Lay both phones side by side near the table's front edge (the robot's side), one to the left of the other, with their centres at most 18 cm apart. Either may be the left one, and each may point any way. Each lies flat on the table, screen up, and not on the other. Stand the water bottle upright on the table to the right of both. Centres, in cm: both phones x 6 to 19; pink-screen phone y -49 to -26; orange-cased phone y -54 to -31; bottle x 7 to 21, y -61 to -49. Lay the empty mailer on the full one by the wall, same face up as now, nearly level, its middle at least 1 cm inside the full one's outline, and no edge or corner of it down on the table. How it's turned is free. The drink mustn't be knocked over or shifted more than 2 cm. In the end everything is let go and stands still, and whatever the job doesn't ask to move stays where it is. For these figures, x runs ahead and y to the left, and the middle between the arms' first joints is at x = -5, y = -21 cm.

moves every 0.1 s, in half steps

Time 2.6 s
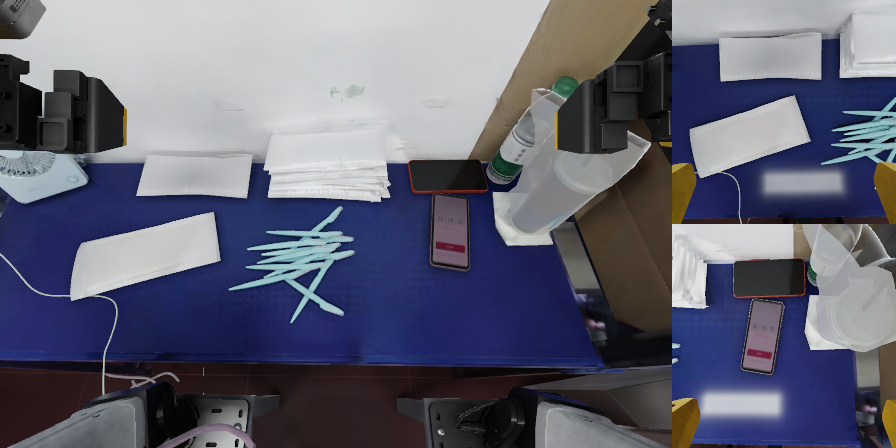C563 R568559303501589545600500498094 L432558305500588547600502497094

R493522506496502500500
R486542509491504501500
R481562516488508502500
R477570521487512501500
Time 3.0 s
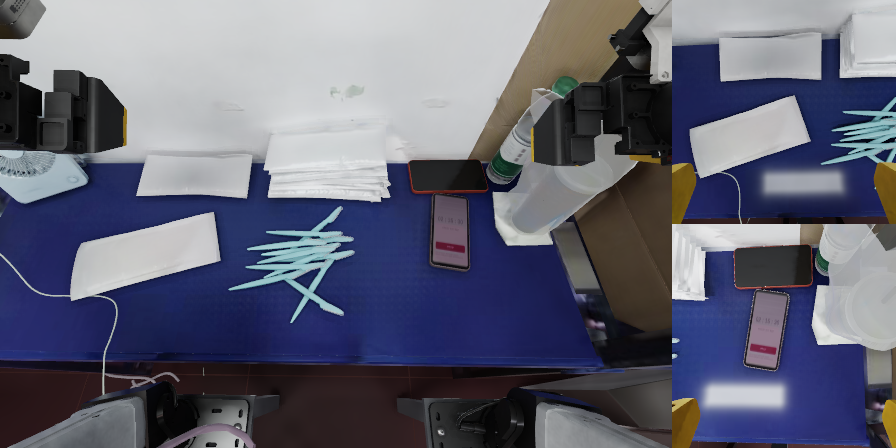C563 R565567304500592539600501498094 L432558305500588547600502497094

R478568522487514501500
R478572522485514500500
R478574523485514500500
R478570522486514498500
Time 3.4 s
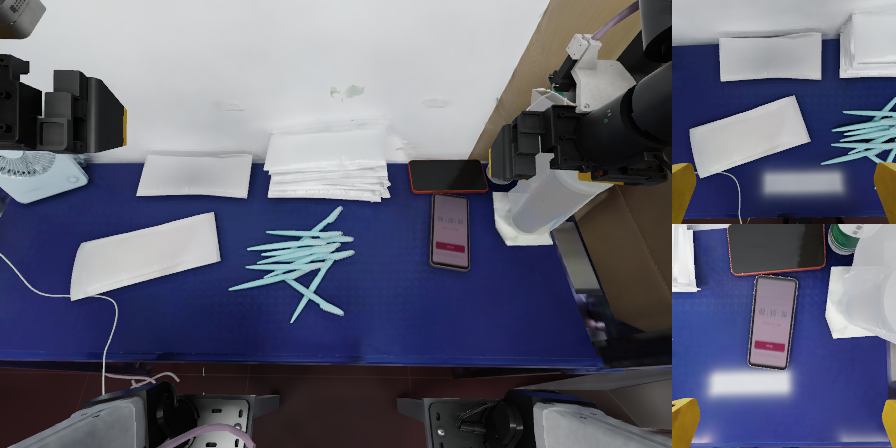C563 R561580307500595530600502494094 L432558305500588547600502497094

R478572522486514498500
R478572522487516499500
R481570520487514499500
R482574519487514499500
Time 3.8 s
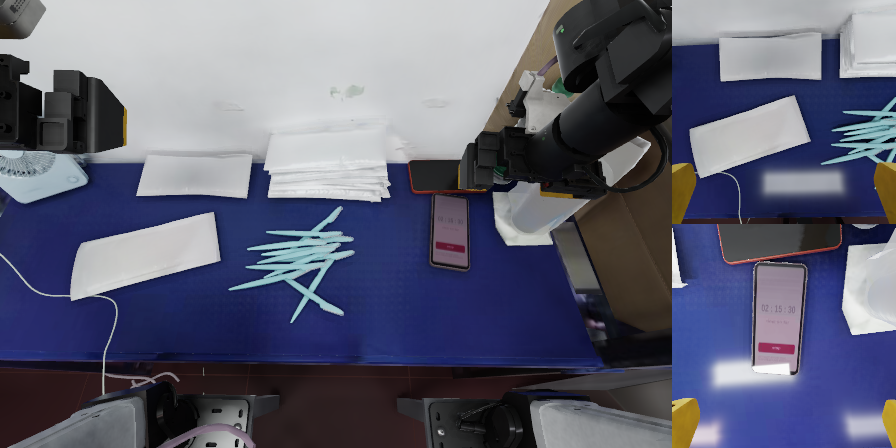C563 R557592310501598521599502488094 L432558305500588547600502497094

R482578519489512500500
R483576515490510498500
R487578512492508499500
R490576509494508498500
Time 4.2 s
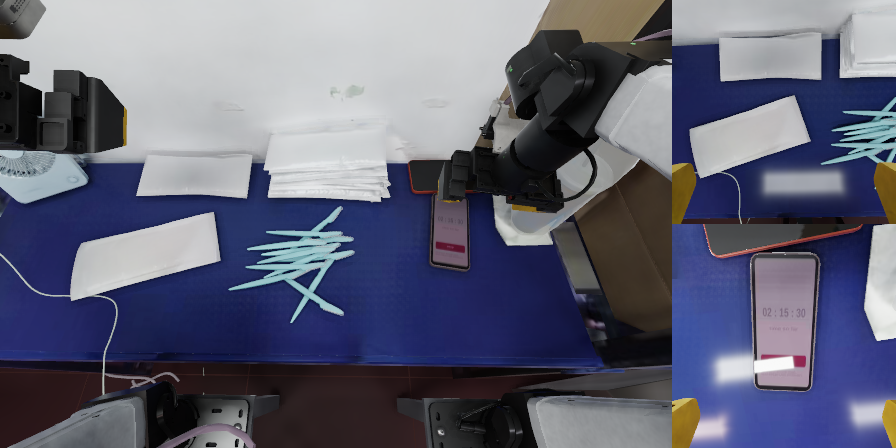C563 R555605312501599516599501484094 L432558305500588547600502497094

R493572506494506498500
R494550504496504499500
R497542503
R498536506
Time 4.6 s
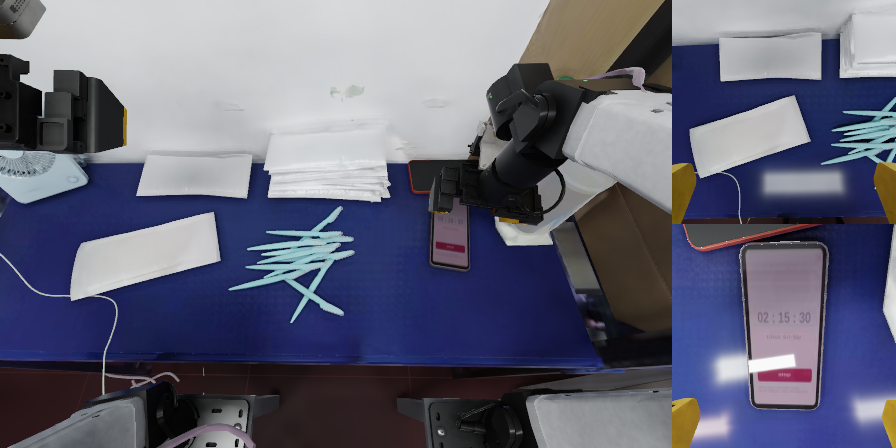C563 R554614312501599514598501483094 L432558305500588547600502497094

R497538503
R497534503
R497528503
R499524504
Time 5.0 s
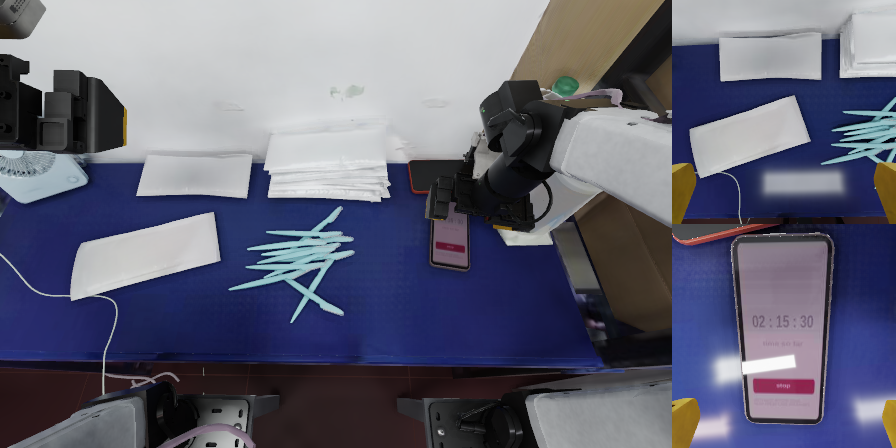C563 R554619312501599514598501482094 L432558305500588547600502497094

R499522504
R497522503
R499522504
R498518506
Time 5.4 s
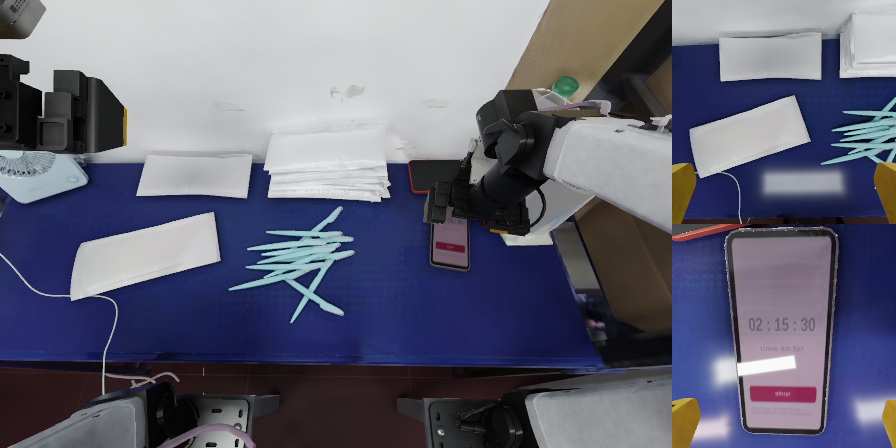C563 R554622312501599514598501482094 L432558305500588547600502497094

R498512506
R498506506
R498504506
R498504506
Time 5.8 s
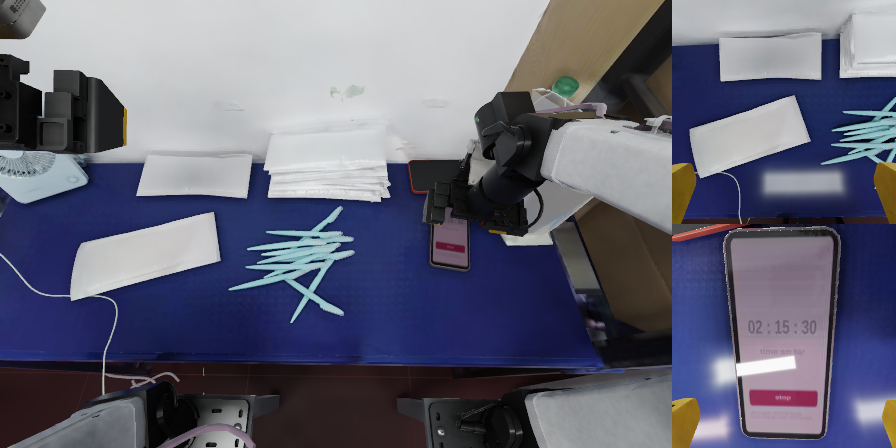C563 R554623312501599514598501482094 L432558305500588547600502497094

R499504504
hold
hold
hold
